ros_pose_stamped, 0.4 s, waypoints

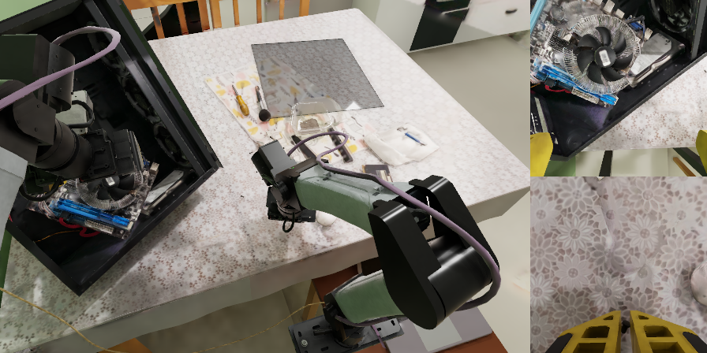R 262 -186 60, 36 -19 -91, -43 -90 2, 6. L 276 145 315, 49 -2 -87, 0 -100 2, 94. Camera -124 -5 719, 59 -18 -78, -30 -95 -1
right_pose: {position: {x: 0.2615, y: -0.1861, z: 0.0603}, orientation: {x: 0.954, y: -0.215, z: 0.203, w: 0.055}}
right_gripper: {position: 0.0056}
left_pose: {position: {x: 0.2756, y: 0.1451, z: 0.3151}, orientation: {x: 0.967, y: 0.001, z: 0.254, w: 0.011}}
left_gripper: {position: 0.0944}

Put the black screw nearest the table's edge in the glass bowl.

right_pose: {position: {x: 0.3823, y: -0.2520, z: 0.1089}, orientation: {x: 0.957, y: -0.180, z: 0.225, w: 0.048}}
right_gripper: {position: 0.0041}
left_pose: {position: {x: 0.2755, y: 0.1452, z: 0.3153}, orientation: {x: 0.967, y: 0.001, z: 0.254, w: 0.011}}
